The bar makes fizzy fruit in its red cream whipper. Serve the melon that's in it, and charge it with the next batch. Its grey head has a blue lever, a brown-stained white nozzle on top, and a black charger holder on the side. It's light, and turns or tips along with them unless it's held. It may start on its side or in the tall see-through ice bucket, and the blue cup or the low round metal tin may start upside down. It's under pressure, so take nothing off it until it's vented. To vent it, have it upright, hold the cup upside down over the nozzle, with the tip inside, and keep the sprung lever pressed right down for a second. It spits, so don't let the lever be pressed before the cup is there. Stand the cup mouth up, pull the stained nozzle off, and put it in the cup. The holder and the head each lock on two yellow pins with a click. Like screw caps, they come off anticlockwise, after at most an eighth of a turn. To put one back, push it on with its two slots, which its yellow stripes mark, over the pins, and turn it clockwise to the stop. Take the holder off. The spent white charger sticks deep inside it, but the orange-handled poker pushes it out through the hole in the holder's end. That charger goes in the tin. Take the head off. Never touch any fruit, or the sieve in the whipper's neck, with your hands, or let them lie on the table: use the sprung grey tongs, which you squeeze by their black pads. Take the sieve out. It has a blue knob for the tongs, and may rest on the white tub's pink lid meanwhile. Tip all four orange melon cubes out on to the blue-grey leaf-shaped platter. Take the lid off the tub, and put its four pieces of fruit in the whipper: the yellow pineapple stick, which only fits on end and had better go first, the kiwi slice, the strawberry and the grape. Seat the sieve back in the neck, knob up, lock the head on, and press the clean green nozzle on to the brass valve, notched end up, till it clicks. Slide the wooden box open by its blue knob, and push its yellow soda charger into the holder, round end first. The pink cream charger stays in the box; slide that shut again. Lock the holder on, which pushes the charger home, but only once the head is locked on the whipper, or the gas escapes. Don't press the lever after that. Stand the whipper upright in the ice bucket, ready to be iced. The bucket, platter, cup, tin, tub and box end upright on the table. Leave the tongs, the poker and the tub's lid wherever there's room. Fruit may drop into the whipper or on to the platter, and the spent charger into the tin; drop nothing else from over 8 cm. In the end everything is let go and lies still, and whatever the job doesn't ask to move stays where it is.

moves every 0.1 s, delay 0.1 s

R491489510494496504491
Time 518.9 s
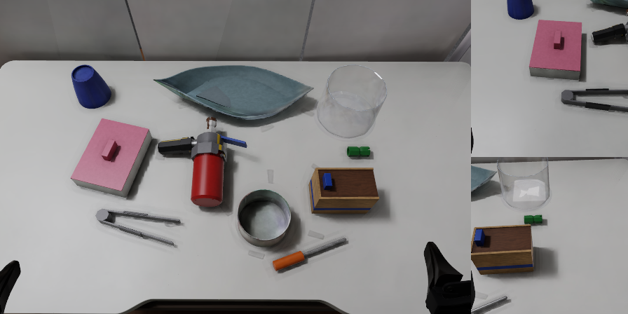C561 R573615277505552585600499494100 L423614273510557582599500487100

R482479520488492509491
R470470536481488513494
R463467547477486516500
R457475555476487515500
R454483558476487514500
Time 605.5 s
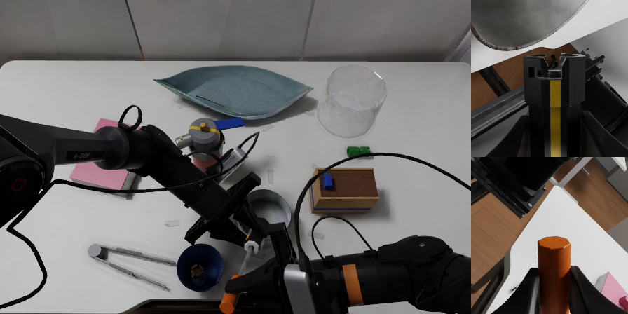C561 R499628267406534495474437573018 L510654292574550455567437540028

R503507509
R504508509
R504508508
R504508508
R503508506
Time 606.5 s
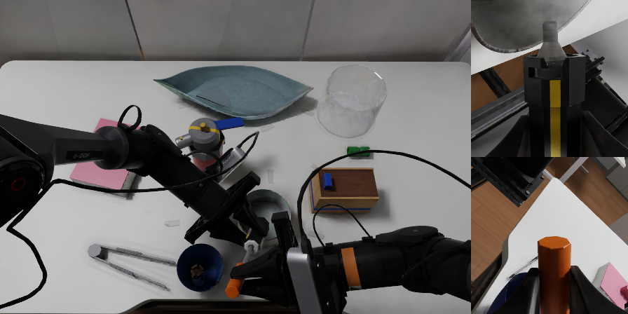C561 R501633272406534496474438574018 L510654292574550455567437540028

R503508506
R503508506
R503507506 L500501502
R502503504 L500502504
L500502504
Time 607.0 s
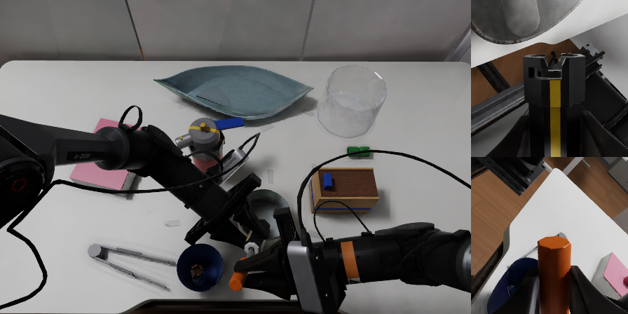C561 R502636275407536497474438574018 L510654291574548453567437540028

L500502504
R500498499 L500502503
R500498500 L500502503
L500502503
L500502503
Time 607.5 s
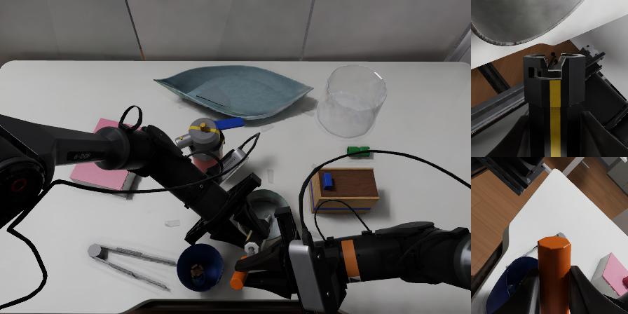C561 R502636275406535496474438574018 L510654291574549454567437540028

L500501502
hold
hold
R497492491
R493483483
R490474474
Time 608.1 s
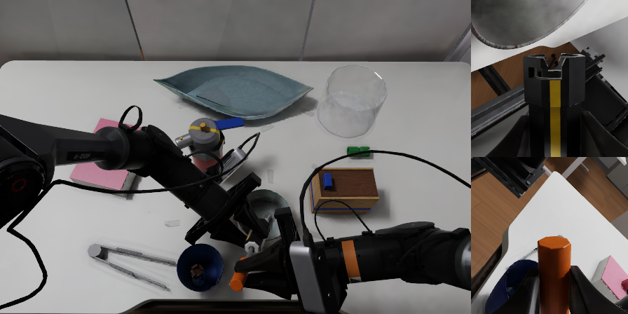C561 R501634272406535495473437572018 L510654291574549454567437540028

R489469471
R490470474498503500490
R490472478498504500490
R493487490498506497490 L491498505510510500490
R496501502499508493490 L481497509520520500490
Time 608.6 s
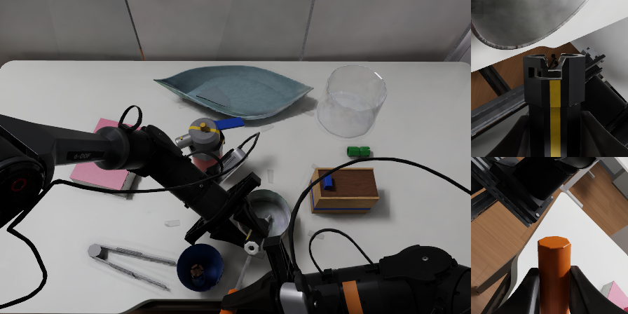C561 R497625260407537493470437572018 L510654292573550454567437538028

R501521513502514484490 L470500513532532500490
R505534518505518477490 L462503514539539500490
R511536523509522474490 L459511515542543500490
R515532528512525474490 L457518517543545500490
R519519531516527478490 L458522519544545501490
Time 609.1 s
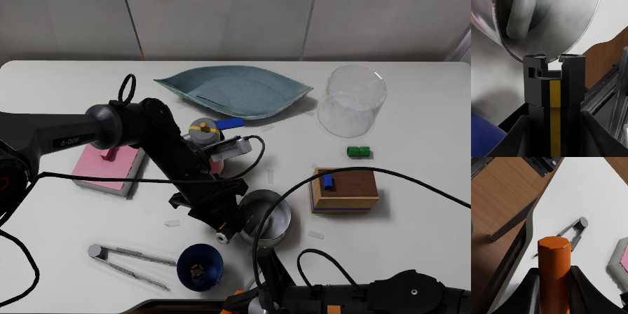C561 R500637264422561515466439572018 L496658298549574454570435471028

R522509532520528481490 L459524523545545500490
R523501530519525486490 L459524524545545500490
R522495528518522489490 L458526521544545501490
R525512527508518483490 L460526520543544502490
R528529526499514476490 L463525520542542502490
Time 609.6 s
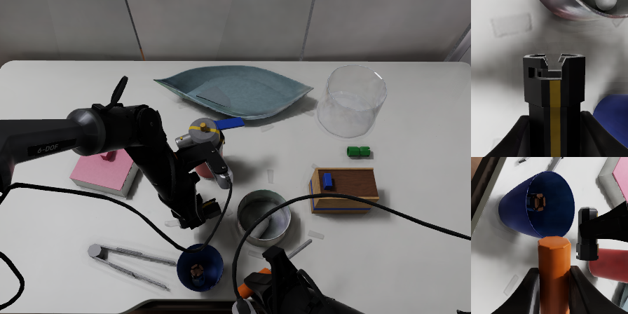C561 R508642274448570549469431566018 L479668307529594482532473409028

R532545523489511471490 L475525515531532501490
R533552520482510470490 L485524511521522501490
R527550517478509477490 L493519507511511500490
R523547515476508483490 L496517503505505500490
R517542517477508490490 L498512499
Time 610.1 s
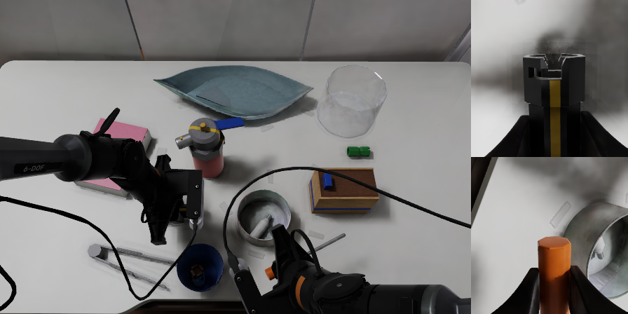C561 R522662283487593534459464584018 L473676311526597501503500400028

R513539519479508495490 L498507499
R507533515486507499490 L498504498
R502528511492504501490 L497503498
R499520506496503501490 L497504498
R498515503 L497504498
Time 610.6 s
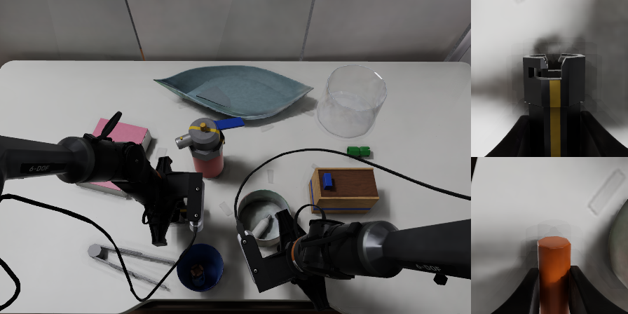C561 R526677288493599515466484592018 L473677311526597501502501400028

R499508502 L498503498
R499503502 L498503498
R500502501 L498503498
L497503498
R501502500 L497503499
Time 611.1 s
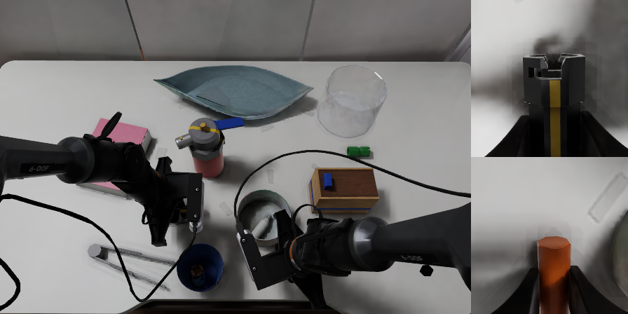C561 R525678288492599515465483592018 L473677311526596501502501400028

R501502500 L498503499
R501502500 L498503498
R501502500 L498503498
R501502500 L498503498
R501502500 L498502498
R501502500500501499514 L498503498500500501517
R501502500500501500514 L498503498500500501517
R501502500500501499511 L498502499499500501511
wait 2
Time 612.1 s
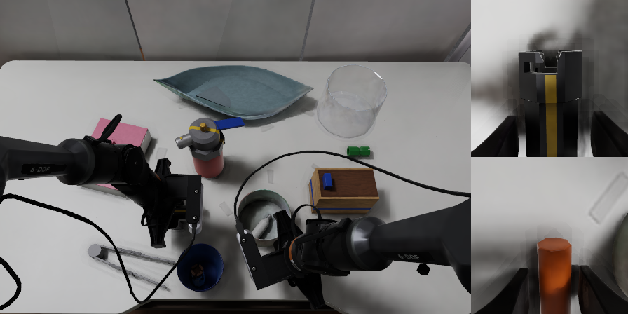C561 R525679288492599515466483593031 L472678310526597501502500400043

hold
hold
L501499501
hold
R502489498 L498488501
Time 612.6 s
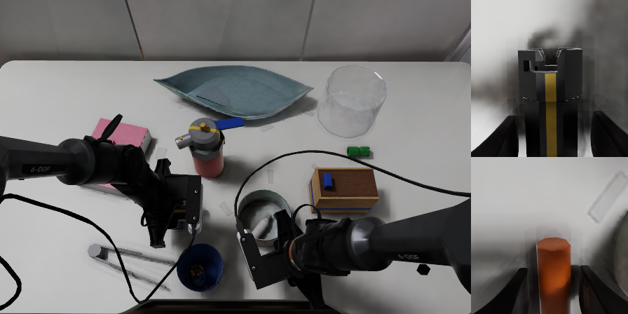C561 R525679288492599515466483593031 L472678311525597501502501400043

R503479496 L495476500
R503464499500500500540 L491460498500500499536
R501453501499501501540 L488448496501500499536
R497439507498500505540 L485436490501500498523
R496429511496500507528 L483427485500499498500
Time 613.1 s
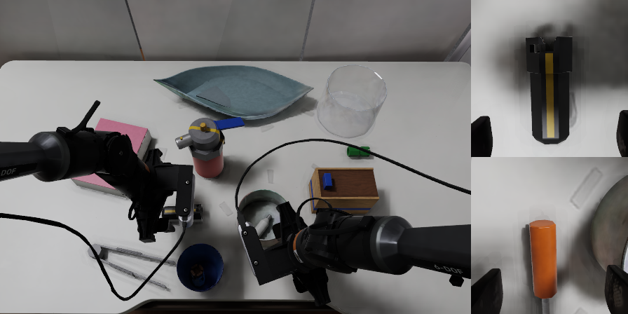C561 R525666290491598515467482593077 L469663310526596502502501400079

R494421507494497511515 L482423482500499497500
R493417500493493514505 L482422481499499497500
R493423491494490515500 L488437490499499495500
R493430486495488516500 L494452499499499494500
R499455498500495510500 L510472525501497487500
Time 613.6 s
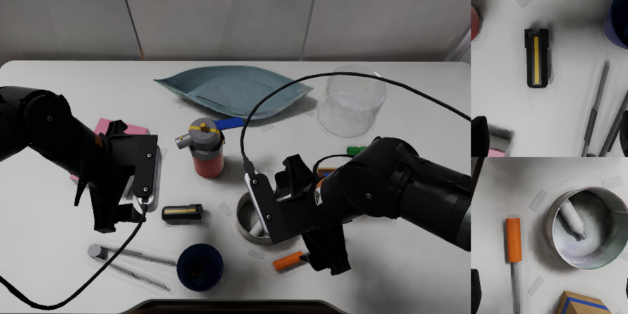C561 R522636293473596508464482591092 L462635306531595502505501400079

R505476511504502505500 L525483548502495479500
R514494537510514500500 L537496563502496478500
R520501558516523497500 L544506571503496480500
R525501574522528497500 L543514567503497485500
R526500580524528498500 L540517560503497489500
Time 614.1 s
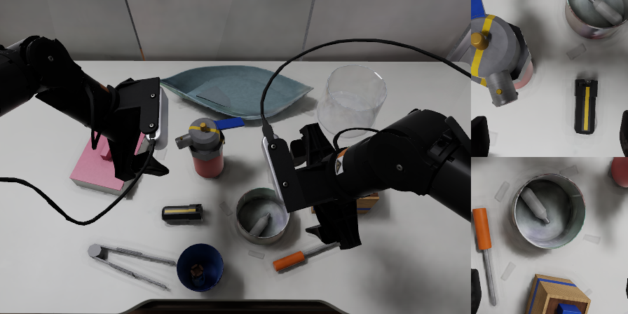C561 R527632308476593526480469593092 L474635328552586505510499401079

R525495582526526502500 L526511538503498493500
R523493581527523505500 L514503520502499496500
R515491579528518511500 L508498506
R509490576527513516500 L506496503
R496498560520505522500 L505496501
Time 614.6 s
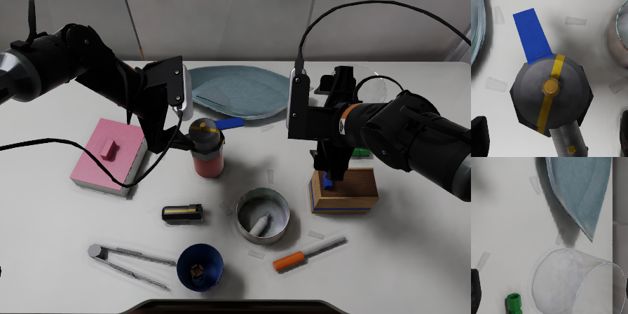C561 R536631342484575565512436576092 L479639338555583507513500401079

R485505545516500525500 L505497501
R487504525508496519500 L505497500
R485507509501493519500 L504498500
R487510496493491516500 L502499500
R478523487486485522500
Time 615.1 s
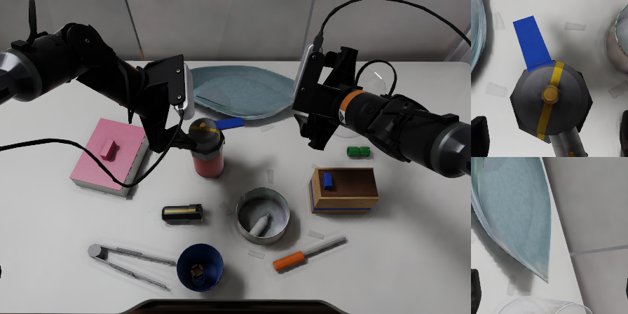C561 R532634354465559573528432568092 L481639338556582507512500401079

R474537469475482526500
R473542455467481528500
R468536458469482525500
R462530466473484523500
R448523482481485524500
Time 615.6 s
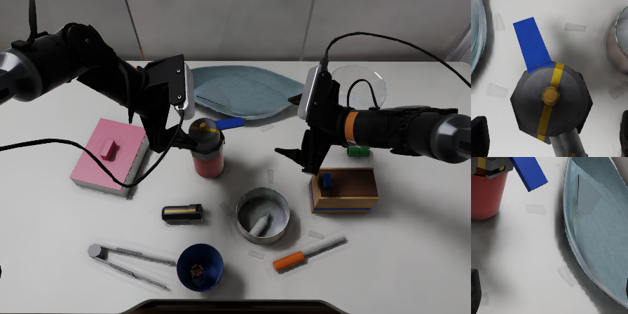C561 R521651340430561536526475593092 L481639338556582507512500401079

R437518494485486526500
R435515499489488526500
R439513500491489525500
R461504501496494517500
R479497502499497509500
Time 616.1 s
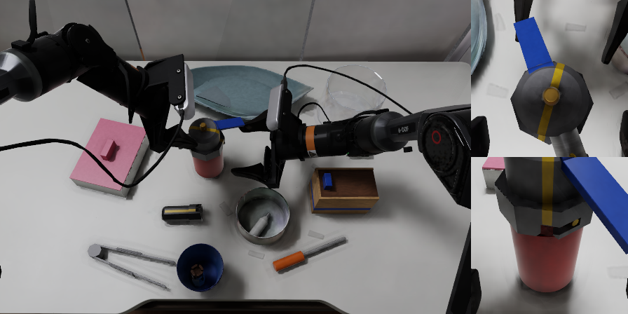C561 R498661337409540512513501599092 L481639338556582507512500401079

R492492503502500504500
R495492504503501502500
R496493503
R496494503
R497495502
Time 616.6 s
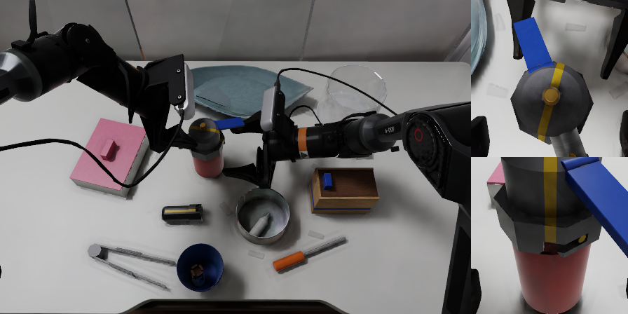C561 R497660338408538512514501599092 L481639338556582507512500401079

R498496501
R499496501
R500497501
R500497501
R500498501
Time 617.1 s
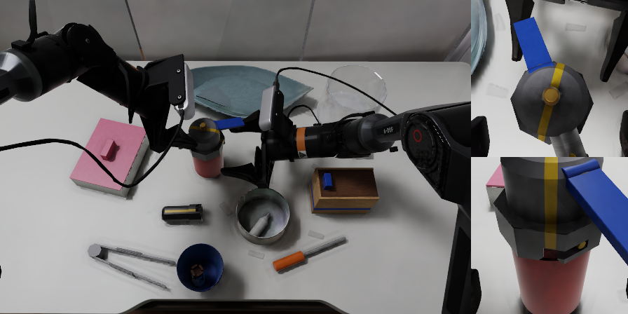C561 R496660338408537513514500599092 L481639338556582507512500401079

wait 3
R495504501
R489510502
R482516502
R478524502498500499500
R478525502498500498500
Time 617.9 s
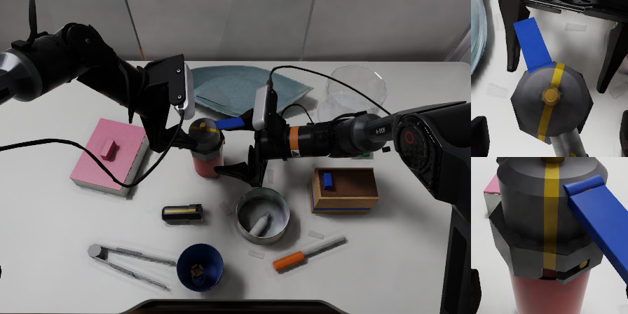C561 R491661339407536513513499599092 L481639338556582507512500401079

R478522503498501498500
R483517503
R487514503
R494512502
R498510501
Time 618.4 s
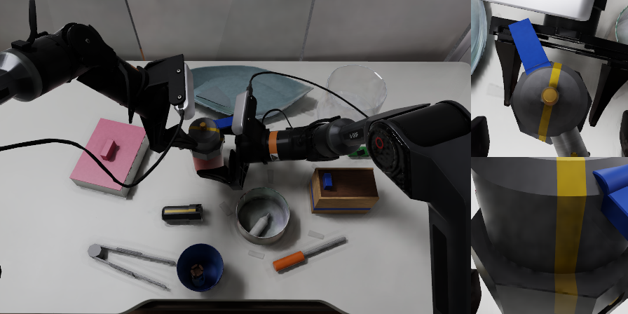C561 R484665340408536513513499599092 L481639338556582507512500401079

R501510500
R501509500
R501509500498500498460
R501508499499500499460
R501505499499500499474
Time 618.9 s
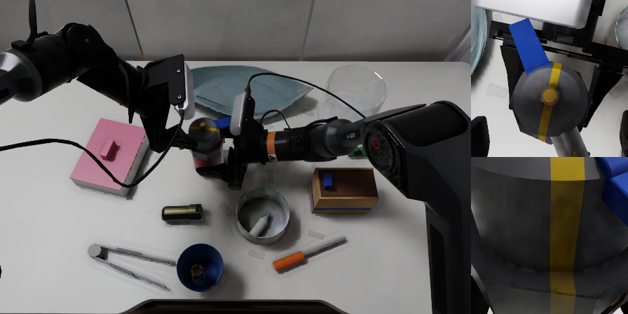C561 R484666340408537513514500599062 L481639338556582507512500401079

R501503499499500499492
R501503499499500499491
R501503499499500499491
R501502499
R501502499
R501502499
R501502499
R501502499
R501502500
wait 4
L505508501500499500500
L509515503500498501500
L513523504499497501500
L514528503498497501500
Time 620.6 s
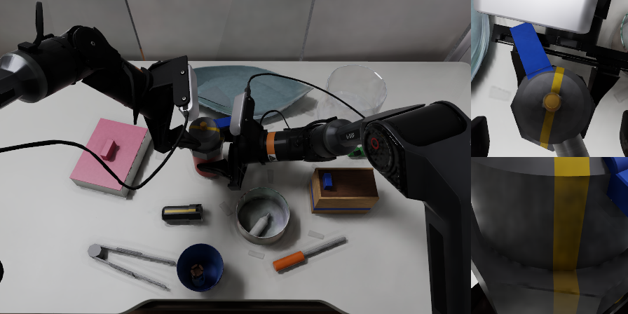C561 R484666340408537513514500599062 L483642339556583509513502401079

L512524502497497500500
L509519501498497500500
L505511499
L502506499
L500504498
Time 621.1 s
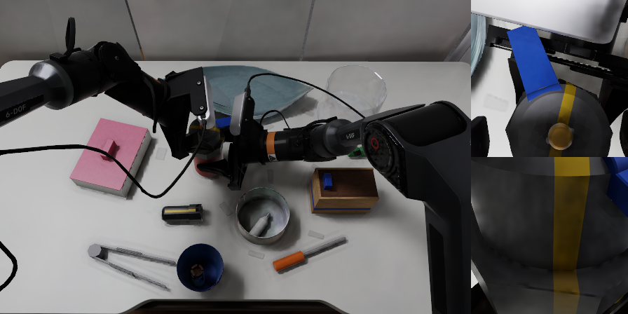C561 R484666340408537513514500599062 L487647341555583510515502401079

L499504497
L499504497498499500466
L499504497498499500466
L499503498498500500479
L499503500499500500490
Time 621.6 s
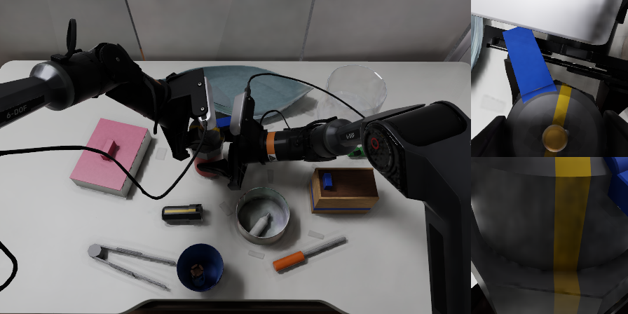C561 R484666340408537513514500599062 L487648340556583509515501401056

L499503500499500500490
L499502500499500500490
L499502500
L499502500
L499502500
L500502500
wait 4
L499502501500492501490
L499502501500484500490
L499502501499475500490
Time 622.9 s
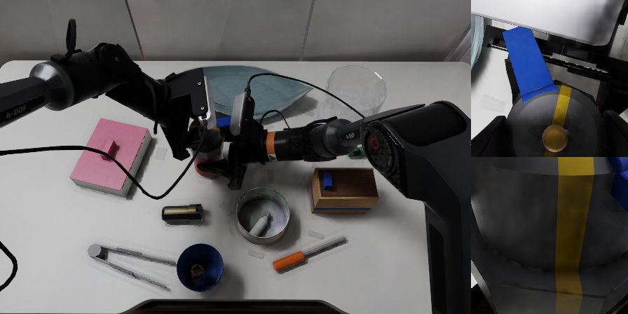C561 R484666340408537513514500599062 L487648340555582512521500402056

L499502501499470500490
L499501502499468500490
L499501502500467500490
L499501502500469499490
L499500502501471499490
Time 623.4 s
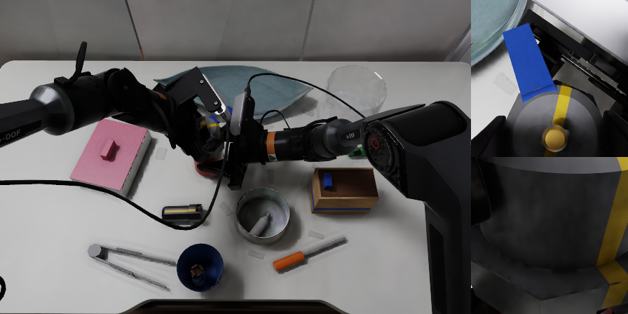C561 R484666340408537513514500599062 L487648340546583533558500419056

L499498501501481499490
L499496500501488499490
L499491500500495499490
L499487500500498499490
L499479500501501500490
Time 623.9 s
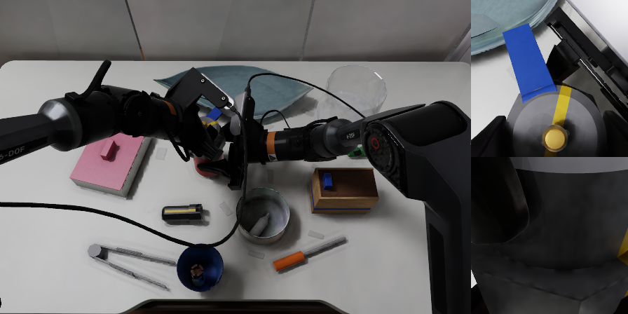C561 R484666340408537513514500599062 L487648340540583540571499430056

L499471499
L500462500
L500455501503502499490
L501460502504502498490
L501469502504502498490
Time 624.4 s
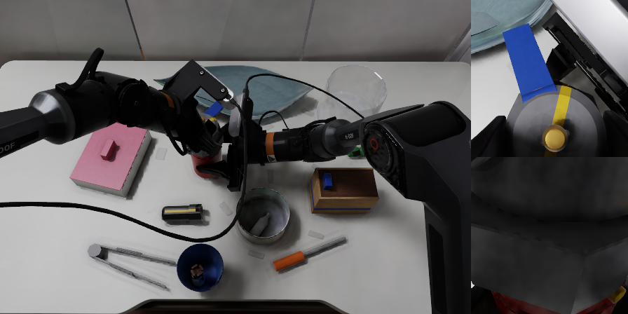C561 R483666339408537512512500599062 L486642339539585536570498429056

L501477504505501498490
L502479505505501498490
L503478506506501498490
L503478506506501498490
L502481506505500498490
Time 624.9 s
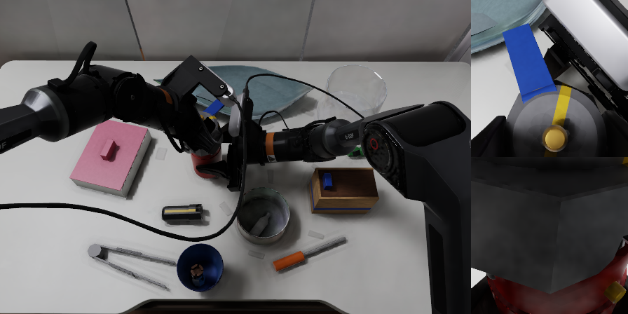C561 R483666339408537512512500599062 L486639339540584537570498428056

L501487504504500499490
L500495502
hold
hold
hold
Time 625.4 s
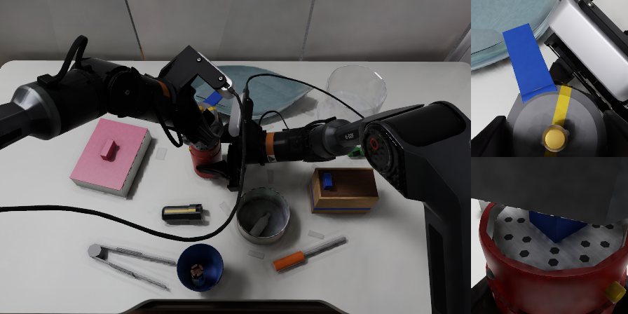C561 R483666339408537512512500599062 L486636340540583539569500428056

L488495517497495498490
L476490533494490497490
L459485548490486496490
L449485553488484495490
L442486549487485494490
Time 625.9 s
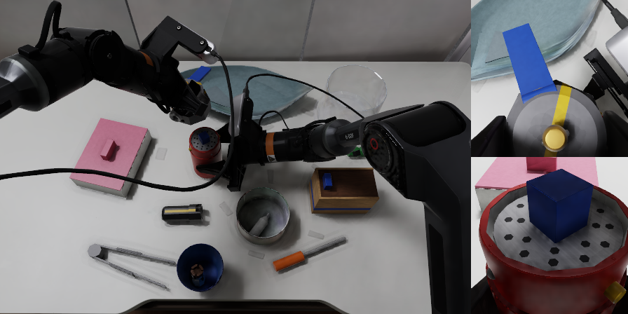C561 R483666339408537512512500599062 L476630354538583540579493439056

L439486545487485493490
L436485537487487492490
L434485532488488491490
L436486524489490491490
L440488518491492491490
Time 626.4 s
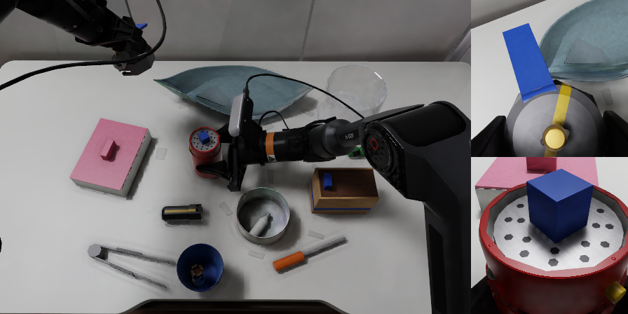C561 R483666339408537512512500599062 L447622373538585538589478461056

L460508517495493495490
L479528519498494500490
L495554525501493505490
L500570531505491509490
L503583530508492512490
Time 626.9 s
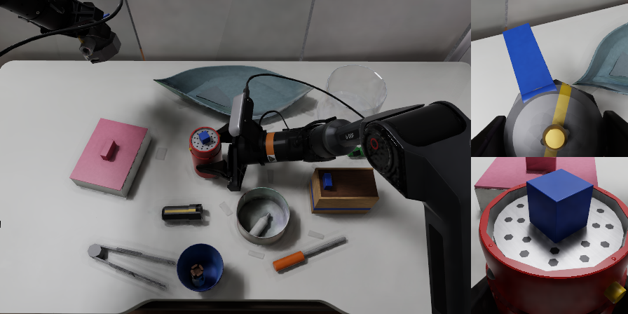C561 R483666340408537512513500599062 L435631382532585543594479472056

L504587528510493514490
L507582521512496513490
L509576516513498512490
L508558509510500508490
L506542505506500505490
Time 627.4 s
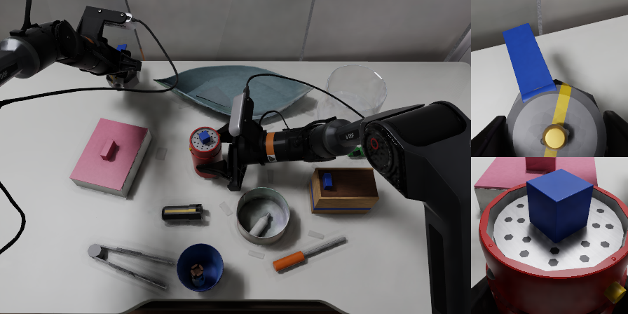C561 R483666340408537512513500599062 L437663390514582556597500475056

L503526502503500502490
L502517501
L502511499
L502509498
L503508497
